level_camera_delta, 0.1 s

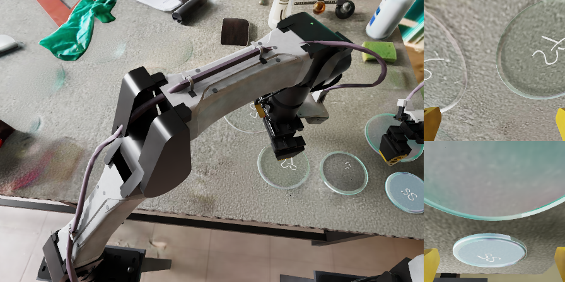R 427 519 206, -2 93 -36, 100 1 -5, 93. L 113 479 264, -3 100 1, 25 2 -97, 93. Camera 556, -4 89 45, 100 4 0

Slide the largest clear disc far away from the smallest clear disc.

R500500500500500500501 L509479539506497484501
